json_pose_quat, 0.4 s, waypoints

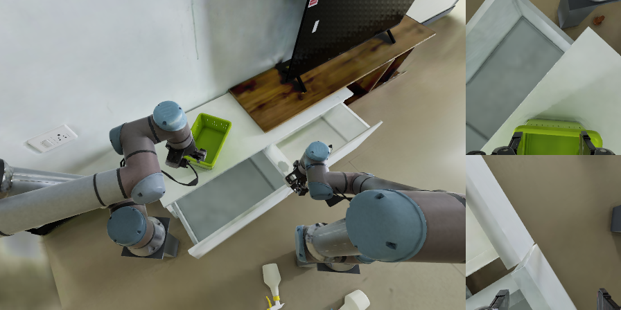R 281 -242 419, 0 0 -100, -99 -10 0, 88. L 261 213 649, 13 -2 -99, 21 98 1, 59. Camera -125 44 1411, 47 1 -88, 7 -100 2
{"right": {"position": [0.281, -0.242, 0.419], "rotation": [0.000, 0.743, -0.670, -0.002], "gripper": 0.088}, "left": {"position": [0.261, 0.213, 0.649], "rotation": [0.065, 0.107, 0.992, -0.002], "gripper": 0.059}}

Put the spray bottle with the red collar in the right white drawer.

{"right": {"position": [0.285, -0.302, 0.449], "rotation": [0.013, 0.668, -0.744, -0.010], "gripper": 0.059}, "left": {"position": [0.168, 0.107, 0.559], "rotation": [0.042, 0.120, 0.992, 0.012], "gripper": 0.060}}
